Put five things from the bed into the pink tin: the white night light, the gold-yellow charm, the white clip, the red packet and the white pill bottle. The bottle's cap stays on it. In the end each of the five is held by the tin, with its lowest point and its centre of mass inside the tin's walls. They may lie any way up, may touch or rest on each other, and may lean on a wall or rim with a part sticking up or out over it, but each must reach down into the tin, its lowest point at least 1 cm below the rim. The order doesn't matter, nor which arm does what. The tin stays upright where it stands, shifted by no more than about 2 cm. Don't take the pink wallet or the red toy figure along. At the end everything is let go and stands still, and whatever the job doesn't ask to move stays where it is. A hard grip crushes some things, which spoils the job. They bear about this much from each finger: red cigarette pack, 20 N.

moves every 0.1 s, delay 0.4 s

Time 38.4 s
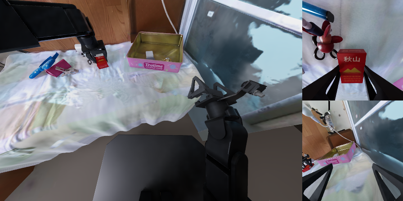C559 R549558307499497600595532502099e563605198 L426580363498600506592500540050e399505297

hold
L500501500500500500507
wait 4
L503490501
L507479503
L522460509501503500500
L538445515503506500500
L555445520505511500500
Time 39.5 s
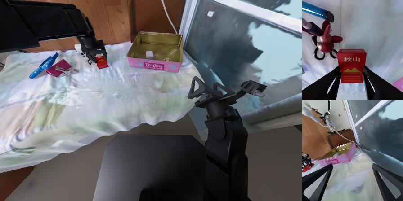C559 R549558307499497600595532502099e563605198 L426579362498600505592500540049e400503297

L561453520504513500500
L565466520503515501500
L567471522505516501500
L570480521505517500500
L571485521505518500500
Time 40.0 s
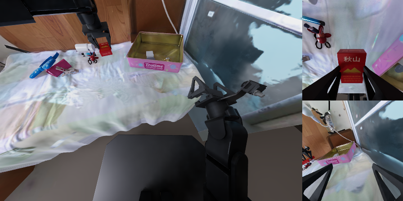C559 R549558307499497600595532502099e563605198 L445559367500600506596498529049e410494301

L573492520504518500500
L574500519504518500500
L572510519504516499500
L569522518502514499500
L560532516501511500500
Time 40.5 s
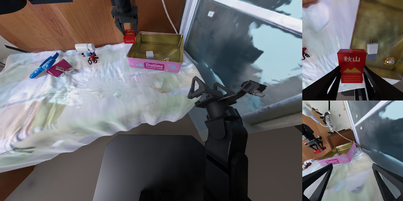C559 R549558307499497600595532502099e563605198 L480550376502599513600499495049e435490309

L554537515502509499500
L535541511501505499500
L519543508500502500500
L505536505
L499529503
